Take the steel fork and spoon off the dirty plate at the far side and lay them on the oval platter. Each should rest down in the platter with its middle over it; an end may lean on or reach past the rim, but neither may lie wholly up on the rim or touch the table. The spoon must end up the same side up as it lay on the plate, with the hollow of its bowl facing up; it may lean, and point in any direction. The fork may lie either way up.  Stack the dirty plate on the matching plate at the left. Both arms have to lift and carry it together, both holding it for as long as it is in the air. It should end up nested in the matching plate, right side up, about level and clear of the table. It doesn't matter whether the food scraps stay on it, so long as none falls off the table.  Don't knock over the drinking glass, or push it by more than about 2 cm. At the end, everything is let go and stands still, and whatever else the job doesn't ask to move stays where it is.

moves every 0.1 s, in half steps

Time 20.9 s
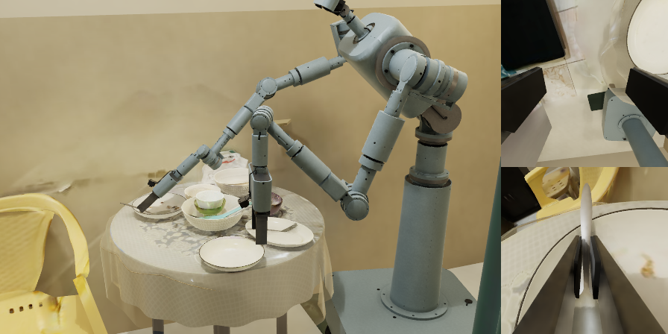C520 R399712718427567486503523597008e515608769 L507674590500600498489502599088e572653595

R500486500
R500480502
R498476502
R498474502
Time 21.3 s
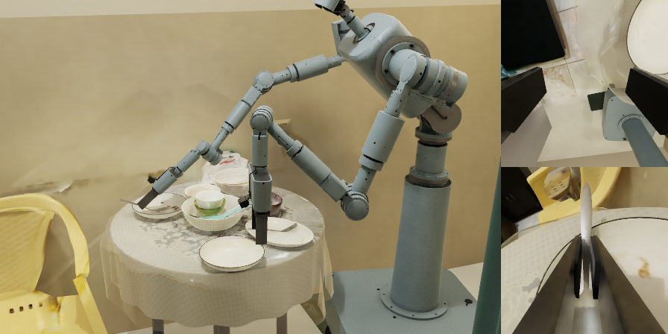C520 R399709718427567486503523597008e512603771 L507674590500600498489502599088e572653595

R500476502
R500476504
R498474504
R498474504
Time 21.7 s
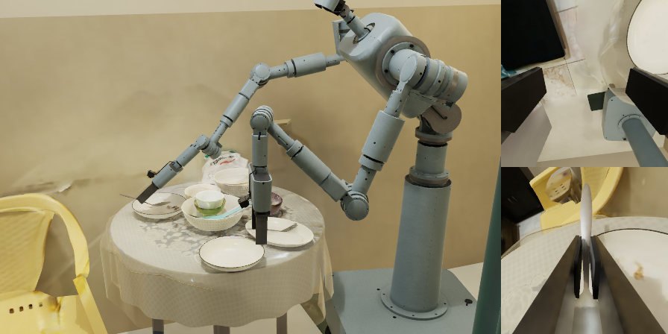C520 R399703717427567486503523597008e509597773 L507674590500600498489502599088e572653595

R500486502
R500496502
R500502504
R502502504
R502502504
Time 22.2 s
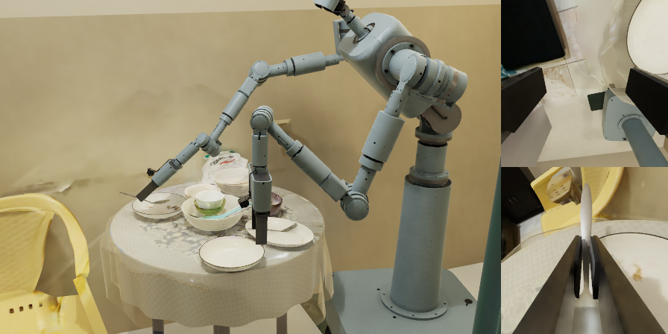C520 R399701717427567486503523597008e508595774 L507674590500600498489502599088e572653595

R502504504
hold
hold
hold
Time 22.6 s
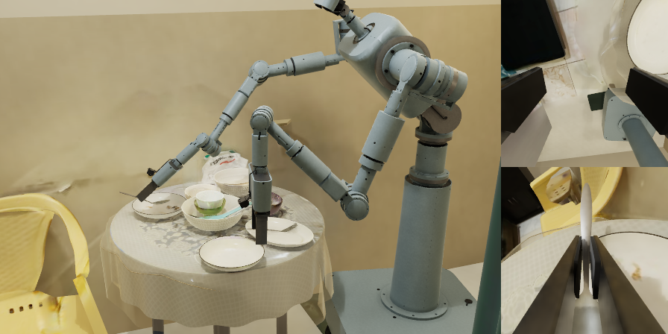C520 R399702718427567486503523597008e508594774 L507674590500600498489502599088e572653595

hold
R510494485e500492496
R537480446496502498493e500476486
R576460400491504493493e499456478
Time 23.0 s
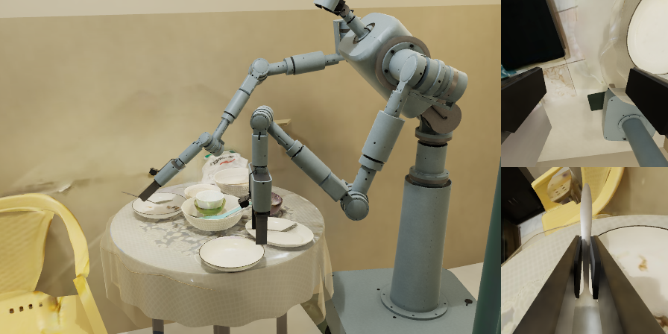C520 R402700714427567487505524597008e508592773 L507674590500600498489502599088e572653595

R613434360487504490493e499438472
R641418346489500491493e502432468
R657400343489496493493e506430468
R650400371491494495493e507438475
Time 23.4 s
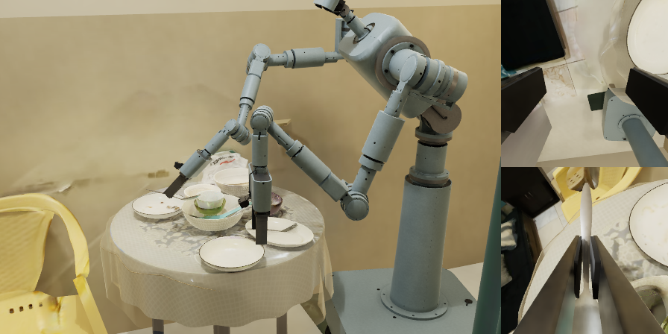C520 R434681681432571482508532595008e508578766 L507674590500600498489502599088e572653595

R629410398494492497493e507448479
R582444439496494500493e506470487
R533480476e502488496
R504496496
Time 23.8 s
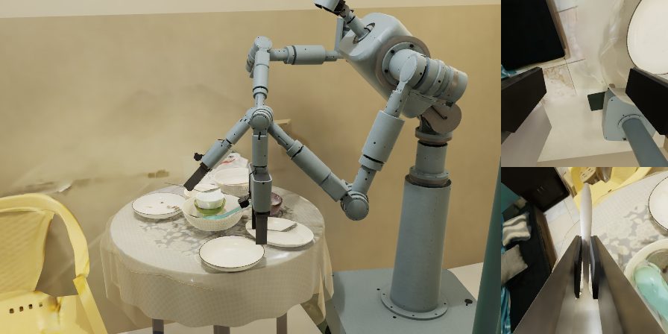C520 R449671669434571477504534594008e509572763 L507674590500600498489502599088e572653595

hold
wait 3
R520518502504498498493e500510498
R569566510512492497493e505542495
R635614518520486498493e511580491
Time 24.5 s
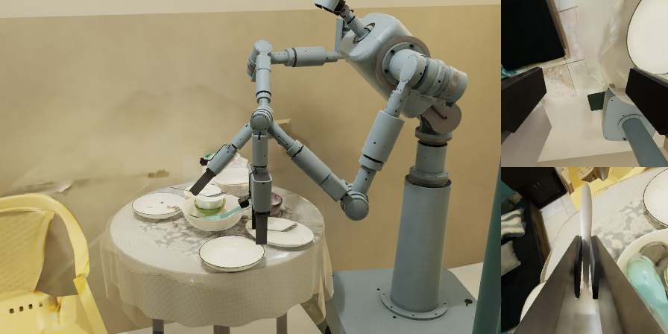C520 R454676671433572479503530595008e510575763 L507674590500600498489502599088e572653595

R687630516522480501493e522608486
R729624507518476500493e534626486
R733592501510476499493e544622487
R716554495502478500493e548608490
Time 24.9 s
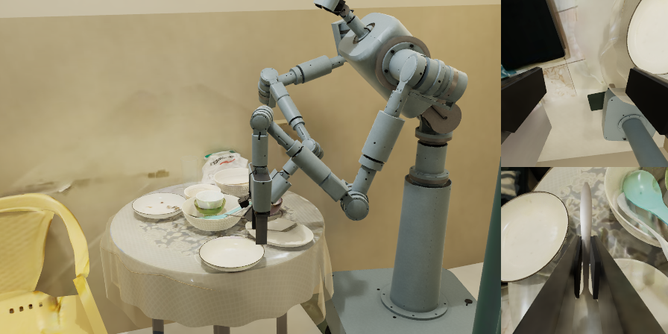C520 R503701674436573478485517597008e517601760 L507674590500600498489502599088e572653595

R680530493496482496493e543586493
R611510495496488498493e529552497
R544504499e512520497
R510502499
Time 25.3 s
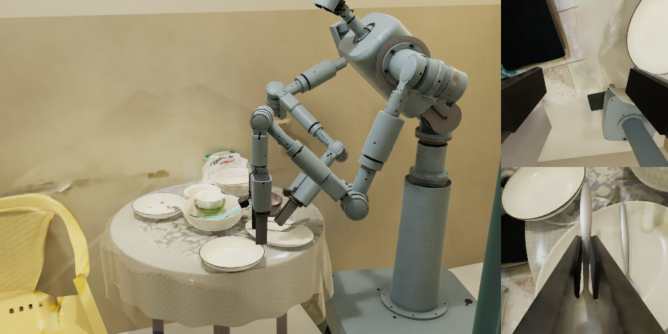C520 R523704673439574472478518596008e522612759 L507674590500600498489502599088e572653595

hold
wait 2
R500512502
R500522502504498500493
R500526502e504486480
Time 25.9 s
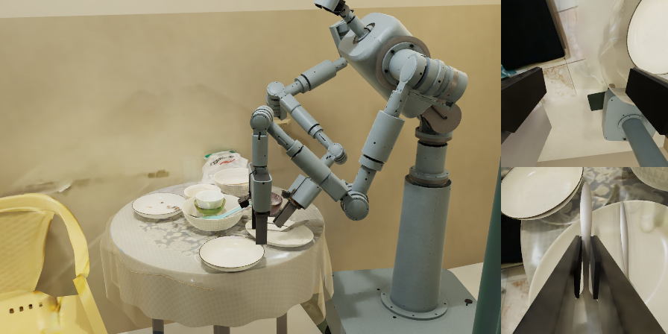C520 R523707673438574473478517596008e523612758 L507674590500600498489502599088e572653595

R502524502502498500493e503482478
R500522502504496500493
R500524502
R500520502
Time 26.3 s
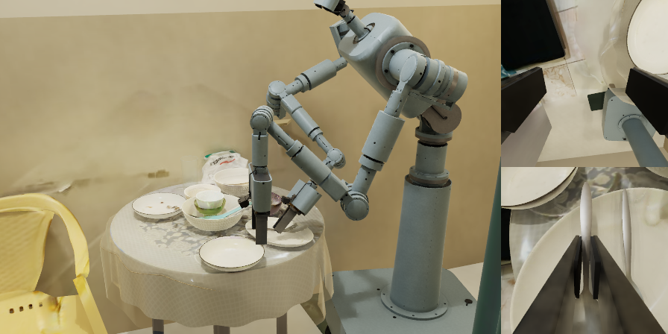C520 R522711674439574473476515596008e524611756 L507674590500600498489502599088e572653595

R500518502
R500512500e504492486
R502510500e502488484
R500506498
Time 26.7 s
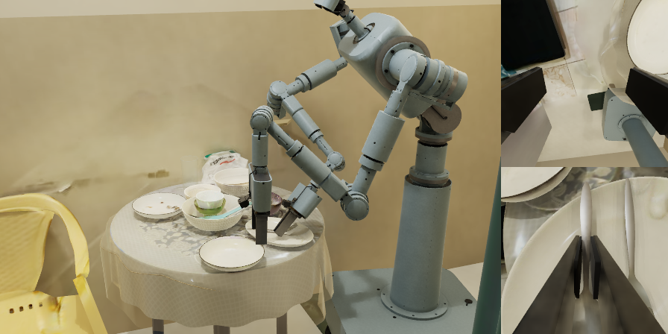C520 R523714674439574473476515596008e525610754 L507674590500600498489502599088e572653595

hold
R498502500502498500519
R500500500500498500519
R500500500500500500509
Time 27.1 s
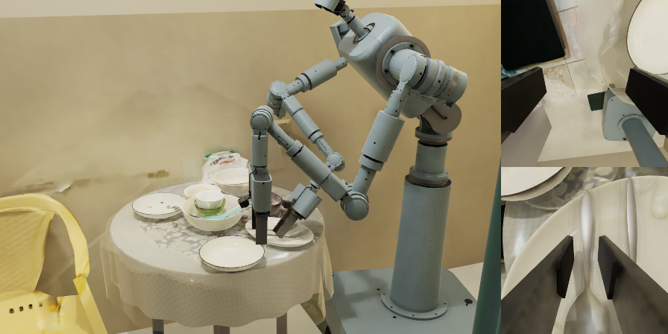C520 R523715673439574473475515596026e525610754 L507674590500600498489502599088e572653595

hold
hold
hold
R500492500
R500486500
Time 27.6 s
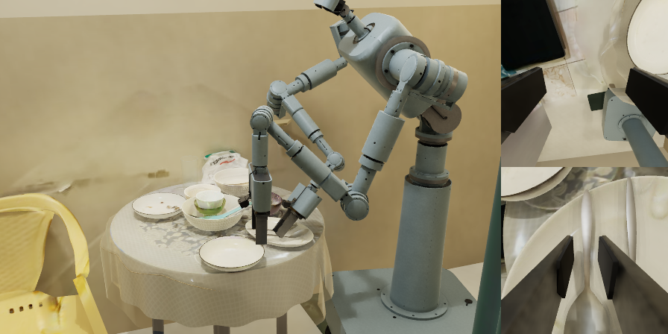C520 R523714673439575473476515596026e525610754 L507674590500600498489502599088e572653595

R500482500
R500480500
R500480500
R500480500
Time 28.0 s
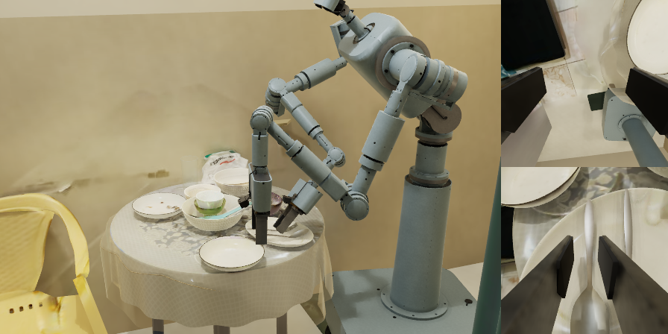C520 R523710673439575473475515596026e523608754 L507674590500600498489502599088e572653595

R498478498
R500480500
R500480500
R500480500
